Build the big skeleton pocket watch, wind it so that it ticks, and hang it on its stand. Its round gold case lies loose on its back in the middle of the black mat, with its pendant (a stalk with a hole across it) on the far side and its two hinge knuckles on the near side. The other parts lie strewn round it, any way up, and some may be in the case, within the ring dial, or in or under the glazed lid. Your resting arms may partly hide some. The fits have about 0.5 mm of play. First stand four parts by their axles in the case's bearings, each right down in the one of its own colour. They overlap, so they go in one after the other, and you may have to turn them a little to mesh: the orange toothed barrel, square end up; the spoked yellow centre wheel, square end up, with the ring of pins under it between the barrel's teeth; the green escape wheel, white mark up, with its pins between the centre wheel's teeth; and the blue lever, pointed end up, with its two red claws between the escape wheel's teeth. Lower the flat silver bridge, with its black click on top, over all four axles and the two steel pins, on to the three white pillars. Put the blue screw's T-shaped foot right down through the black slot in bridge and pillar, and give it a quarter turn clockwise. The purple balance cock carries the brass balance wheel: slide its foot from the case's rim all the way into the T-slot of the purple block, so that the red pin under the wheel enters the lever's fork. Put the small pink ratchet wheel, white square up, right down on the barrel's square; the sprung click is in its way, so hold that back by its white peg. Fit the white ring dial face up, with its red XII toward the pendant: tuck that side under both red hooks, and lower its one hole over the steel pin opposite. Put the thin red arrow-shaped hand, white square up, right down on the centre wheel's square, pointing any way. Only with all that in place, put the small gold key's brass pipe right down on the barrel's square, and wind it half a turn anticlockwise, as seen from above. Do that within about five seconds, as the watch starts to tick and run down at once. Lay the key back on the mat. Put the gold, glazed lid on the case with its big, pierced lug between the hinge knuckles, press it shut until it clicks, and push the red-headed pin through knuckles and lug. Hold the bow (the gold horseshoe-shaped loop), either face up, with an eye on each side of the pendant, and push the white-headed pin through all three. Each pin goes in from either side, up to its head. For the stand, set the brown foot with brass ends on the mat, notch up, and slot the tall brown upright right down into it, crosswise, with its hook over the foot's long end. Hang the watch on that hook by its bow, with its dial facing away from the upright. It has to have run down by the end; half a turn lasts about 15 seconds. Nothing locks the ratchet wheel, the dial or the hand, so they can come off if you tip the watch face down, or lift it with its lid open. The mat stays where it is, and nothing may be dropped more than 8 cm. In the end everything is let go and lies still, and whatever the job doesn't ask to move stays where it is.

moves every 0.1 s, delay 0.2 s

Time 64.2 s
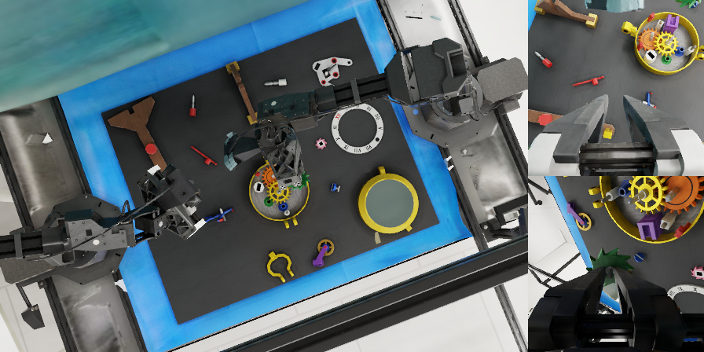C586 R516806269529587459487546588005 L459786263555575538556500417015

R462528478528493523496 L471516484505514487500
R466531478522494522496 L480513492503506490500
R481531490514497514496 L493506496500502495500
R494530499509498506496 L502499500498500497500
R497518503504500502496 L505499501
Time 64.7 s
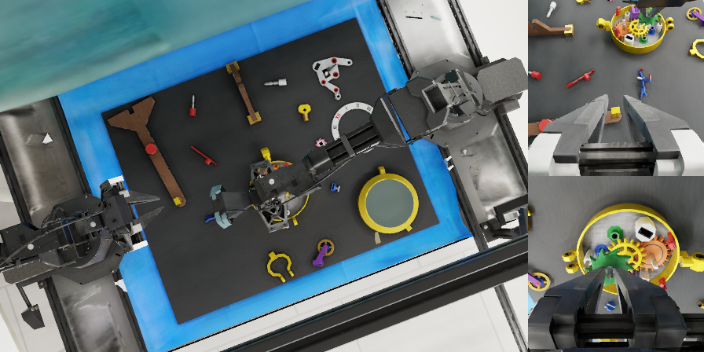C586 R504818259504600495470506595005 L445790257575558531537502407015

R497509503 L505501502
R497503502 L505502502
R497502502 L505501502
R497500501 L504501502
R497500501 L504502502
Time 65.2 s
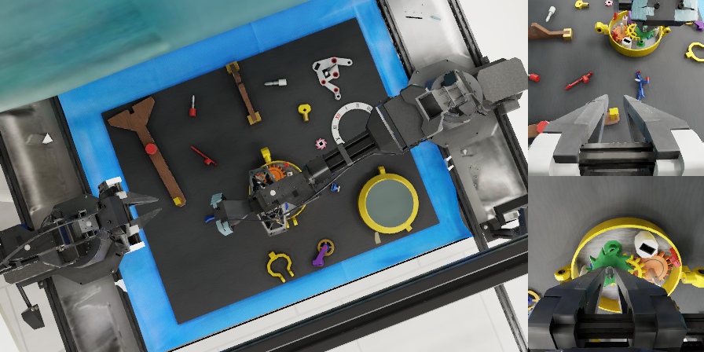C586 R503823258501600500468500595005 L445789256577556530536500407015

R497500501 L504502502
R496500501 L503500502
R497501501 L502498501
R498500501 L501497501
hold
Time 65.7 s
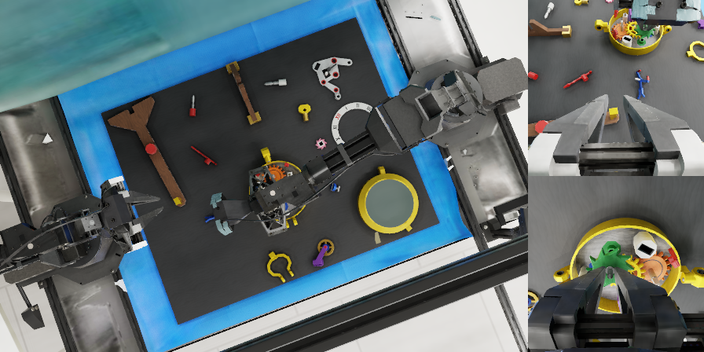C586 R503823259501600501469500595005 L445790256576558530537499407015

hold
hold
hold
R498498500500507501496
R496497500499513502496
R498498500500509501496
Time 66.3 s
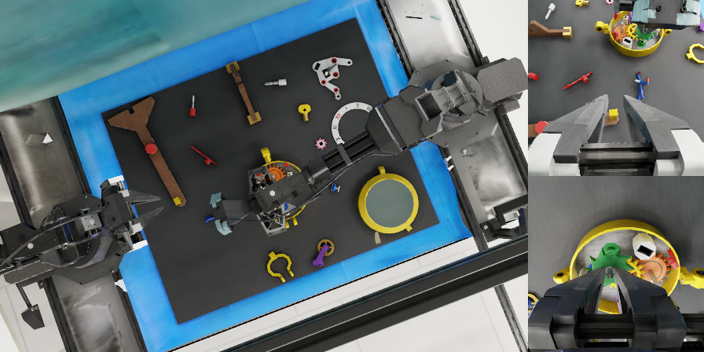C586 R502823259500600501472499596005 L446790257576557530537499407015

R501500502500504500496
hold
hold
hold
hold
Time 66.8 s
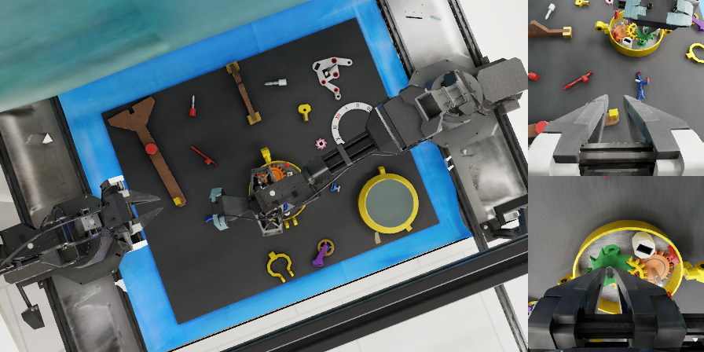C586 R502823259500600500480499598005 L446790257576557530537499407015

R501500502
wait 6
R503503501
R505508503
R501503500
R497497498499500501496
R497497498
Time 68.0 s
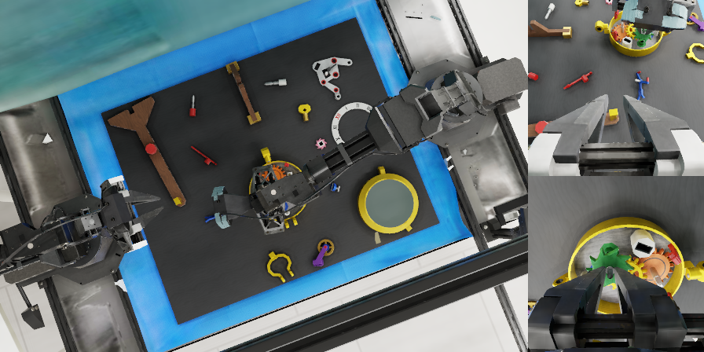C586 R503825259500600501480499598005 L446790257576557530537499407015

R496497498
R496497498
R496498498
R496498498
R496497498
R496498498
R498499499
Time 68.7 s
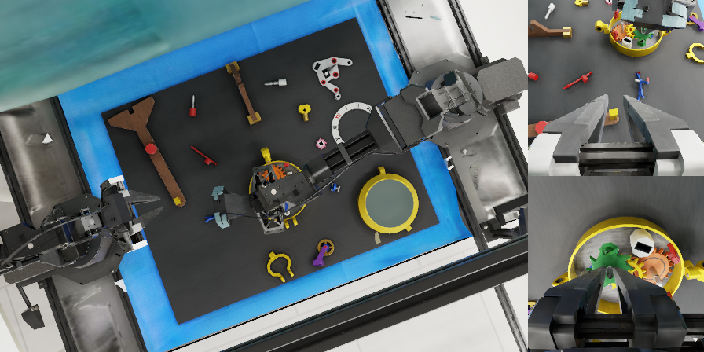C586 R503825259500600501480499598005 L446790257576557530537499407015

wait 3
R500502500
R500504500
R501505501
R502507501
R503508502501500498496
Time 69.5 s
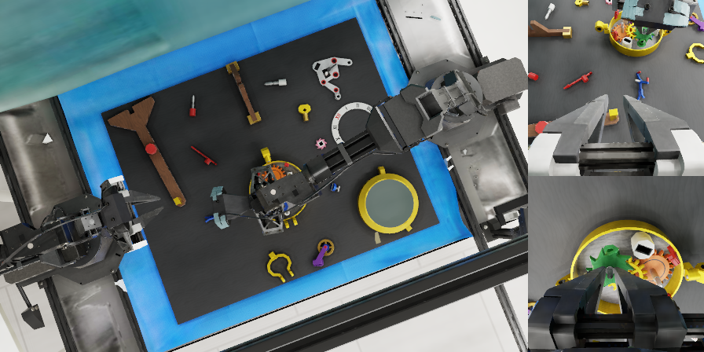C586 R502824259499600500480500598005 L446790257576557530537499407015

R504509503501500497496
R504512502501500497496
R502512501
R502513501
R501514500
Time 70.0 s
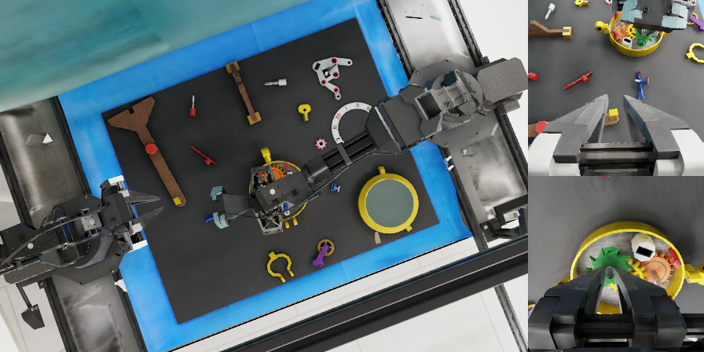C586 R502825259499600500481500598005 L446790257576557530537499407015

R501513500
R501513500
R501513500
R502513500
R502513500
R502513500
R501513501
R501513501
R502513500
R501513501
R502513500
R502513501
R502513501
R501512500501495499496
R501512499501490499496
R501512500501492499496
R502513500501497499496
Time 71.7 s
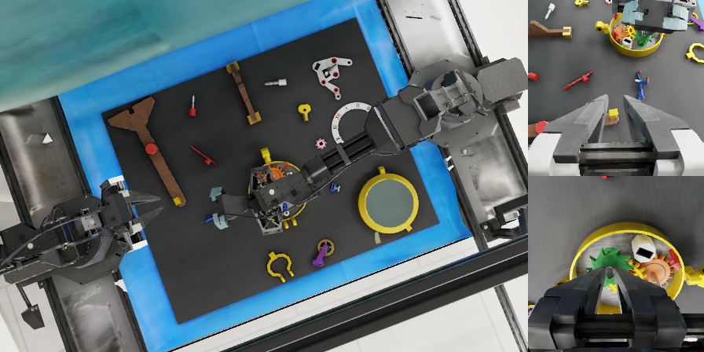C586 R502825259499600499476500597005 L446790257576557530537499407015

R503514501501503498496
R504515502501508498496
R504514501501512498496
R504515502502513498496
R503514501501507499496
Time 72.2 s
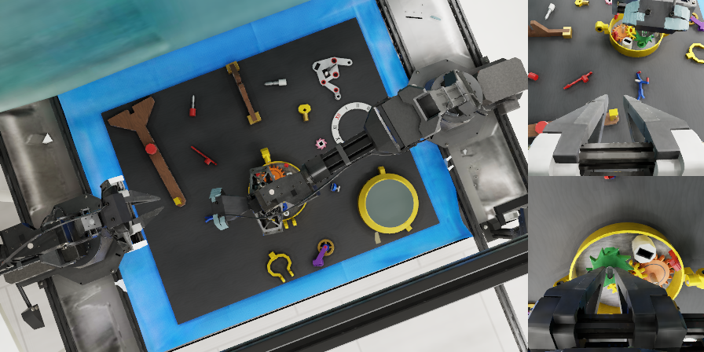C586 R501825259499600499480500598005 L446790257576557530537499407015

R502512501
R502512500501495499496
R501512500501491499496
R502512501501493499496
R503513501501496498496
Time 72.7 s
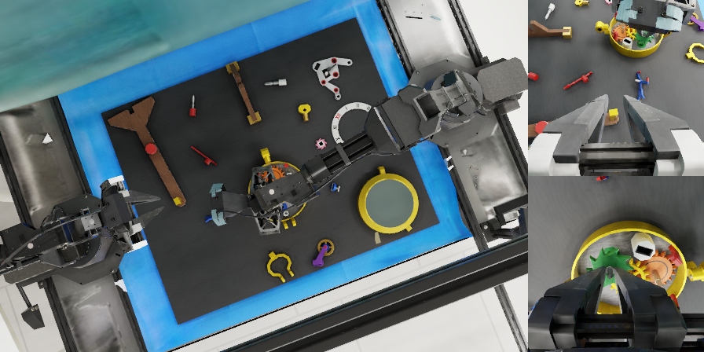C586 R501825259499600499484501599005 L446790257576557530537499407015

R503513501
R503513501
R503513501
R503513501
R503513501
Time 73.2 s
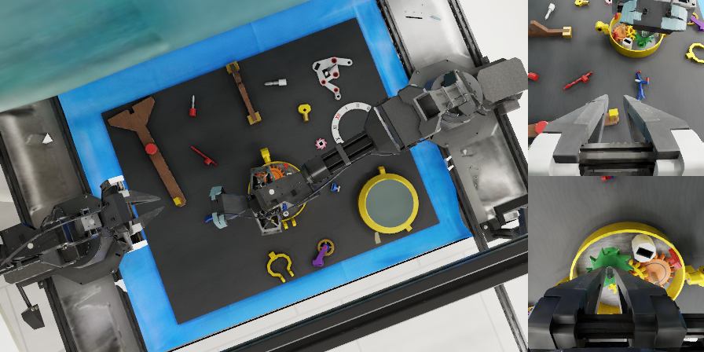C586 R501826259499600499481501598005 L446790257576557530537499407015

R503513501
R503513501
R503513501
R503513501
R503513501
R503513501
R503513501
R503513501
R503513501
R503510501
R503505501
R503503501
R503502501
R503502501
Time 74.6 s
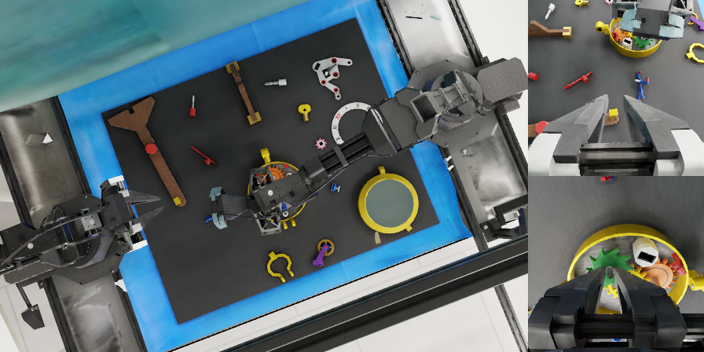C586 R501828259500600500480500598005 L446790257576557530537499407015

R502501500
R501501500
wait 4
R500500500500500500514
R501500500500500500514
R500500500500500500510
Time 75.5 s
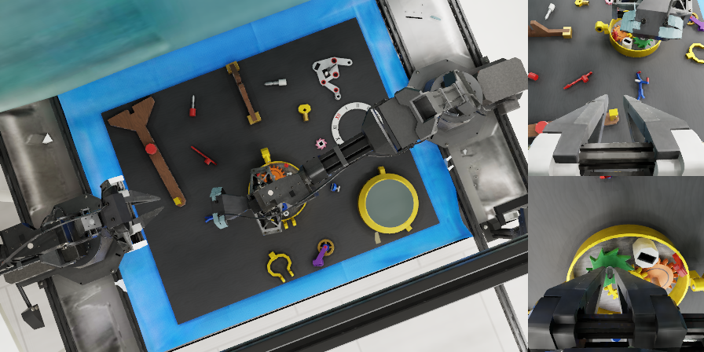C586 R502829259500600500480500598008 L446790257576557530537499407015

hold
R499498499
hold
R499489499499500502500
R499479500499500503500
R492471498495491502500
R484463496491481501500
R476468495485470501500
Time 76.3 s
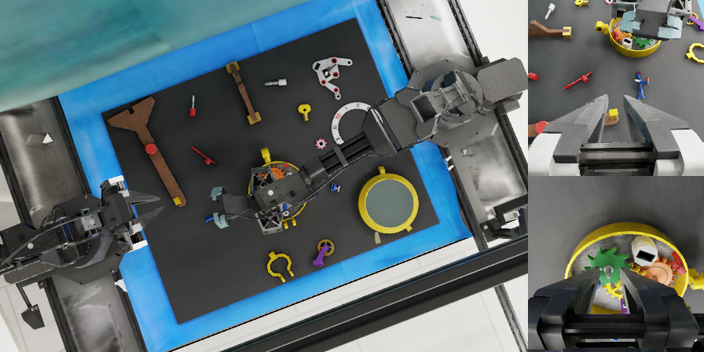C586 R503828259502600500476500597017 L446790257576557530537499407015

R474479498482464500500
R474492500481463501500
R475497500480462502500
R475498499479462505500
R475497499478463507500
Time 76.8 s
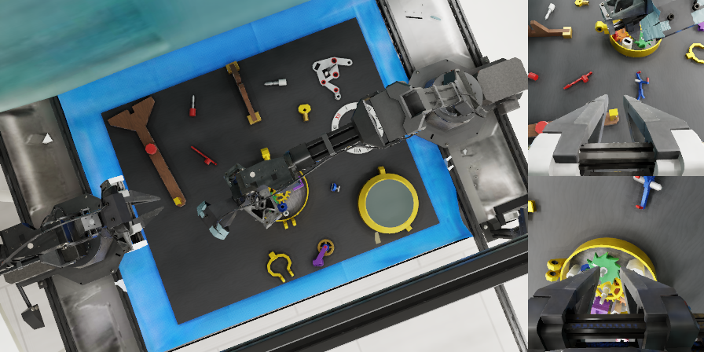C586 R493822258508598480426520564017 L446790257576557530537499407015

R475496500477464511500
R475495501476465513500
R476495502476466516500
R476494504476467518500
R476494504476468520500
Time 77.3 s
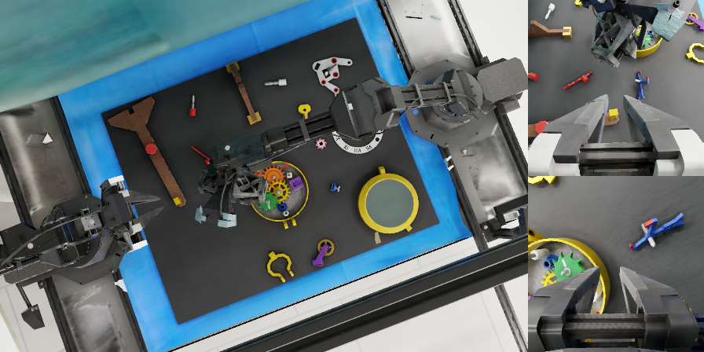C586 R485823258514590459402519508017 L446790257576557530537499407015

R477493505476470522500
R478493505476471525500
R479493505477473526500
R484496502481481521500
R488498498485487516500
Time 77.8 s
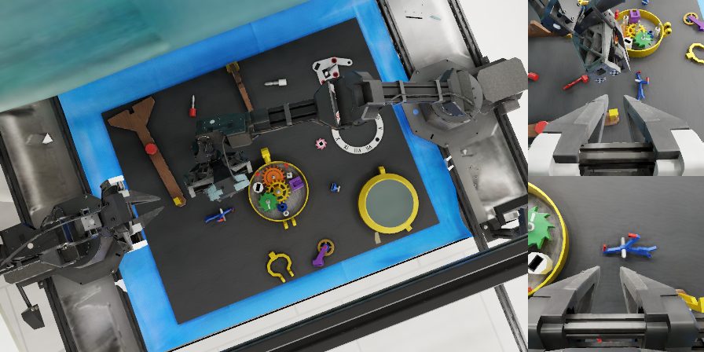C586 R475824260514577438413480455017 L446790257576557530537499407015

R494498497491494508500
R498497497496498502500
R498493498
R498492498
R498491497
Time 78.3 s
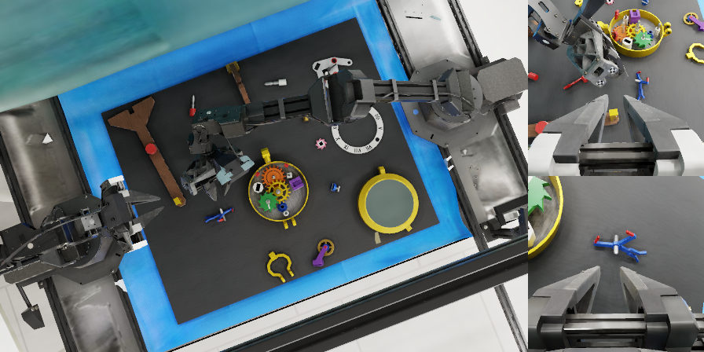C586 R473827261514570430426460445017 L446790257576557530537499407015

R498492498
R498492498
R498492498
R498493498
R499494499
R499496500
R499497500
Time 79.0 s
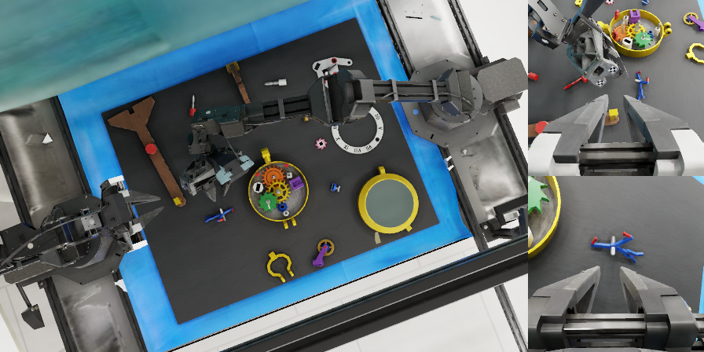C586 R472826260514569429427459446017 L446790257576557530537499407015

R499497501
hold
hold
hold
R499498501
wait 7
R502508493499500499500
R504516486
R506522480
R509526476
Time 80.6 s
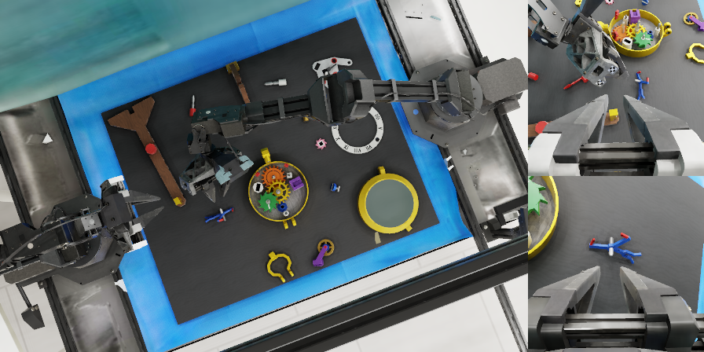C586 R472825259512568428426458448017 L446790257576557530537499407015

R510526477
R510523480
R506518489
R504513494500499499500
R503510495
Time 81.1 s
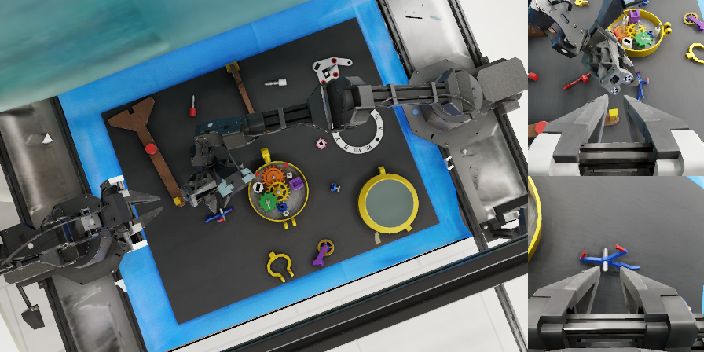C586 R473830253513568428426458448017 L446790257576557530537499407015

R503508496
R504508496
R504508496
R505509497
R504508496
R504507498
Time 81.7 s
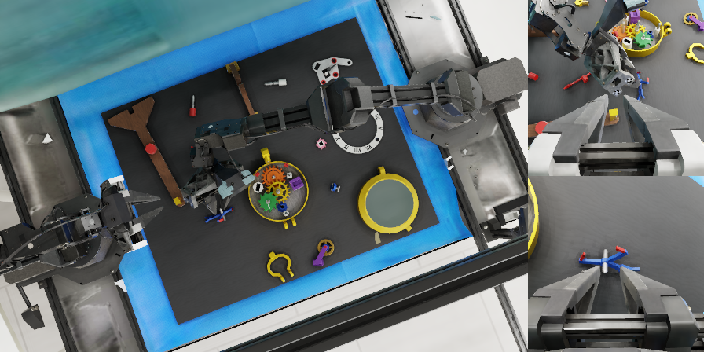C586 R473831252512568427426457448017 L446790257576557530537499407015

R503505498
R502502499
hold
hold
hold
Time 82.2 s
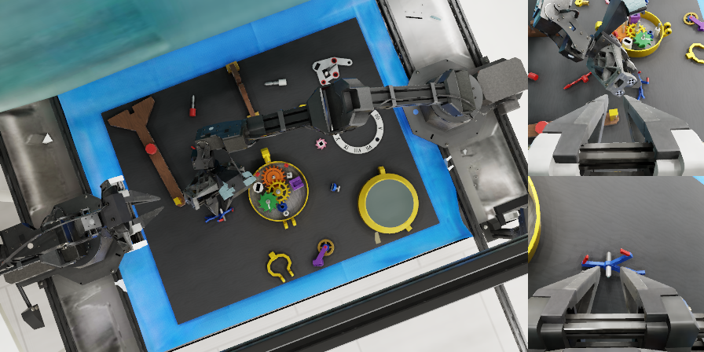C586 R474833252513568428426458447017 L446790257576557530537499407015

R500500500500500500482
R500500500500500500482
R500500500500500500494
hold
hold
hold
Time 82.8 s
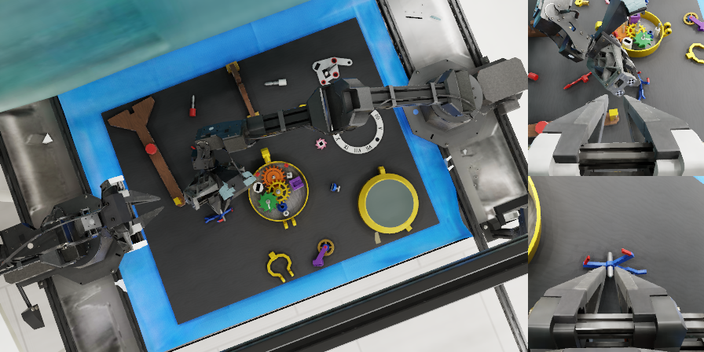C586 R474833252513568428426458447005 L446790257576557530537499407015

R500495500
R500489500
R500485500
R499481500
R498482499
R497483500
R496483500
R496483500
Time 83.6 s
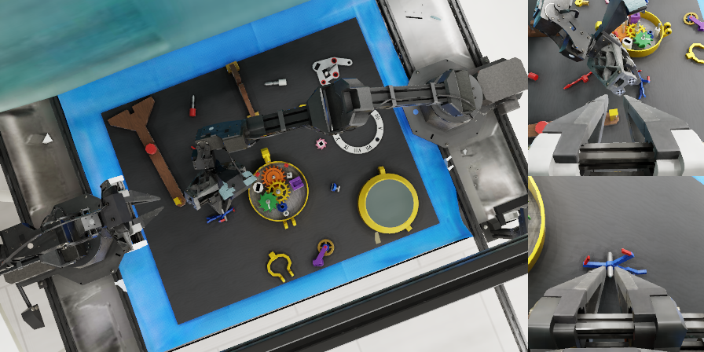C586 R475832252515568428425460447005 L446790257576557530537499407015

R496483500
R495482499500501503496
R496485499500501503496
R496488499
R498494500
hold
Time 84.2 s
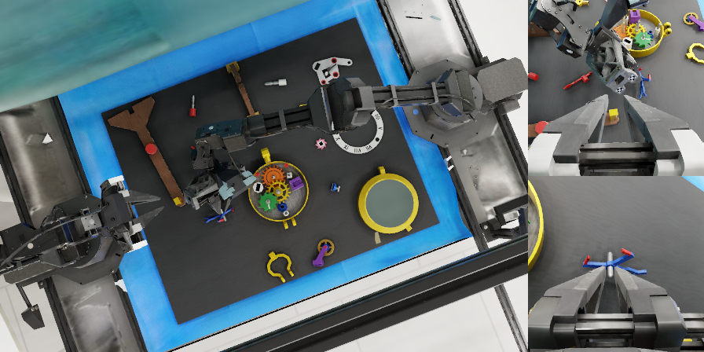C586 R474829252513568428426458447005 L446790257576557530537499407015

hold
hold
hold
hold
hold
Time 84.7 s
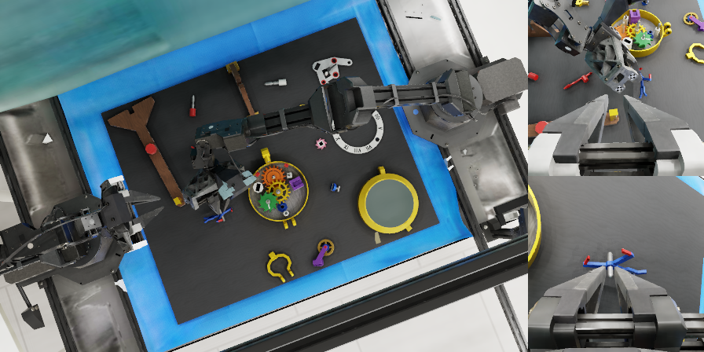C586 R473828252513568428426458448005 L446790257576557530537499407015

R506496499503506491496
R511489498507512483496
R517486497511519474496
R521485495514524470496
R522487496516527469496
R522489497517528470496
R521491498518529471496
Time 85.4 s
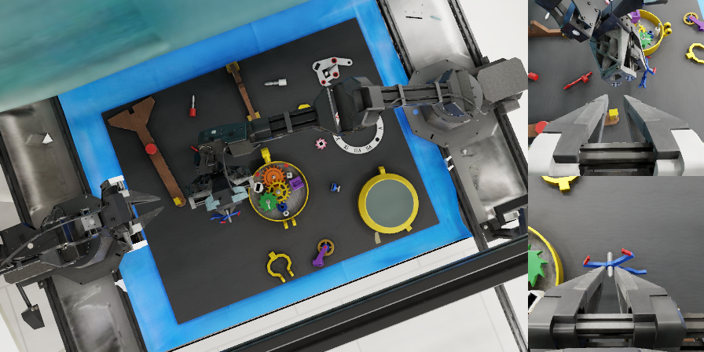C586 R480822251517574435404499474005 L446790257576557530537499407015

R520492500518530472496
R520492500519531474496
R521494501519531475496
R521494502519532477496
R520495503520533478496
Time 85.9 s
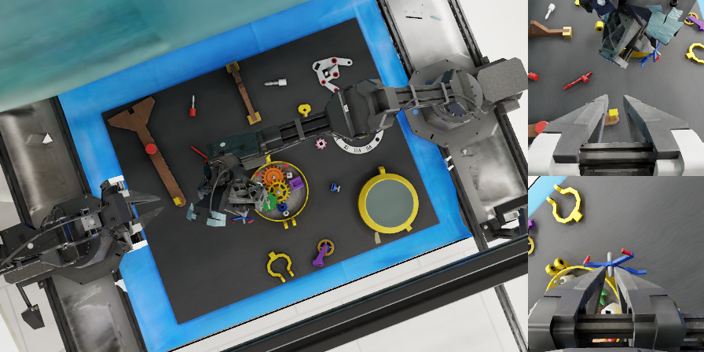C586 R488818250521582446411539524005 L446790257576557530537499407015

R519496504520534480496
R520498504521534481496
R520499504521535483496
R519500506521535484496
R519501506520536486496
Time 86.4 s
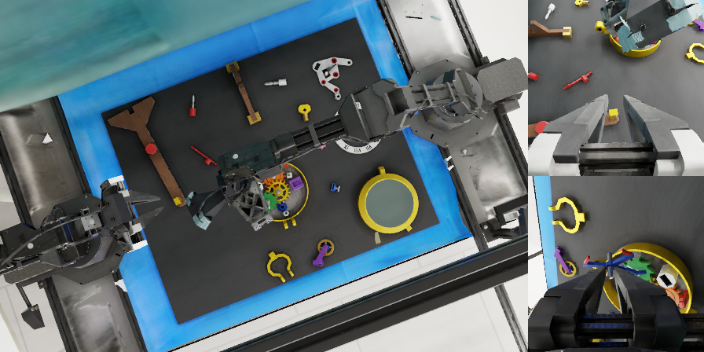C586 R498814252524589462463545582005 L446790257576557530537499407015

R519503508521537486496
R518506508521537488496
R518509509521537489496
R519517510521537491496
R519524511521537493496
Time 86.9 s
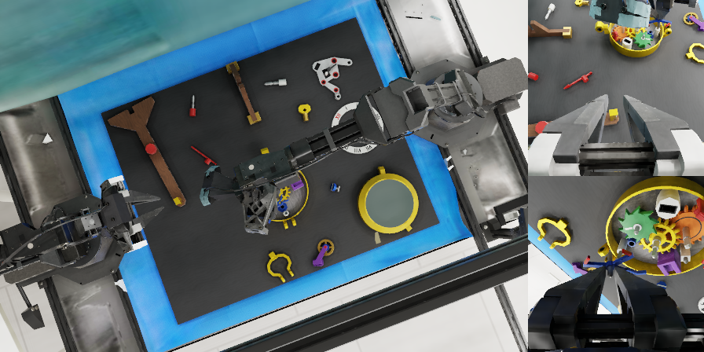C586 R507813254524594476528517594005 L446790257576557530537499407015

R514528509515525496496
R509529508509513498496
R502520505505504500496
R497510503
R498506502
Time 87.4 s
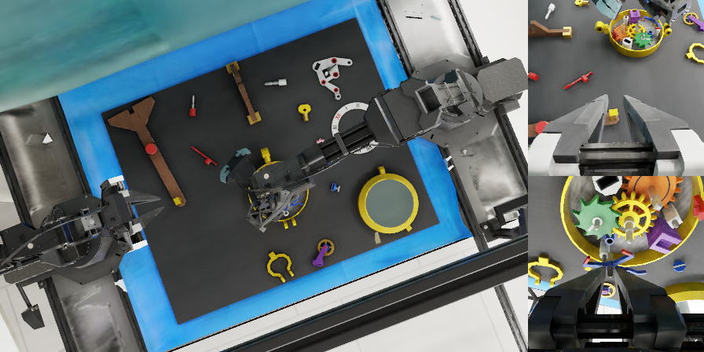C586 R512821256522596484562499579005 L446790257576557530537499407015

R498507502
R498507501
R498507501
R498507501
R498507501
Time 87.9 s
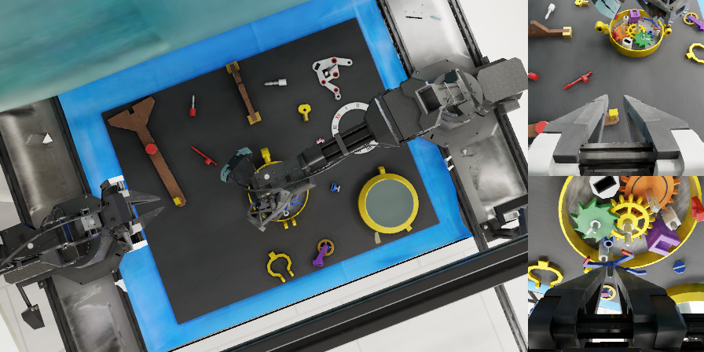C586 R512820256522596485562498579005 L446790257576557530537499407015

R498508502
R500508501
R501507501
R501505501
R500503501
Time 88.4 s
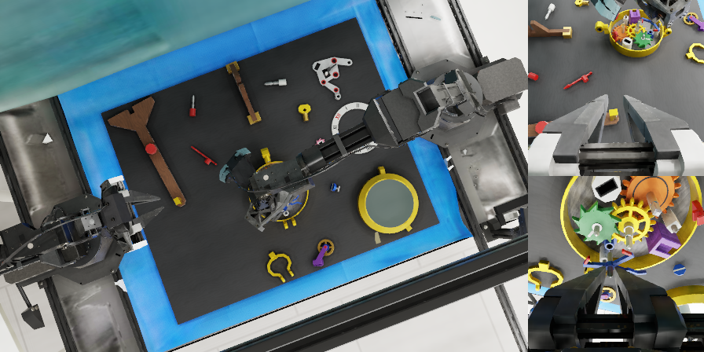C586 R511821256522597486561498579005 L446790257576557530537499407015

R500502501
hold
hold
hold
R502505500499499500496
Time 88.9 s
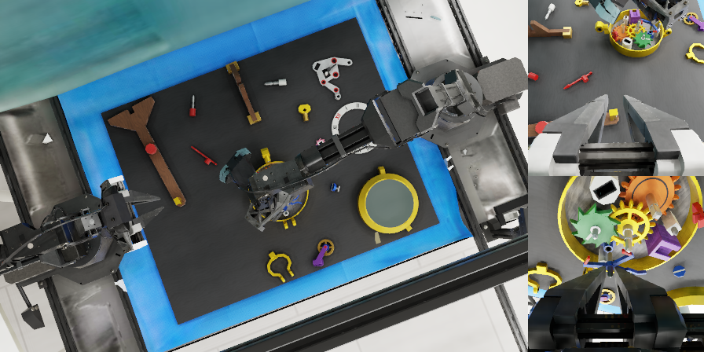C586 R511822256523596486561497579005 L446790257576557530537499407015

R503509500
R502507500500499501496
R501503500
R502502500
R502501499
R502501499
